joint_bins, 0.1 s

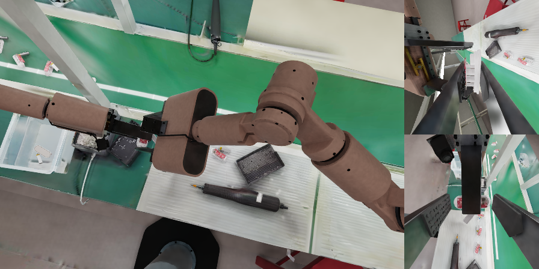R joints 1 85 26 -77 95 74 -21, 407 72 331, 5 68 -73, 100 3 9, 64. L joints 12 53 -24 -107 -110 45 121, 408 78 317, 6 -92 -38, 8 38 -92, 18. Camera 267 -85 881, 29 7 -96, 23 -97 0

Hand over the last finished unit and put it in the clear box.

134 120 133 125 136 135 128 199 124 123 121 128 120 136 129 13
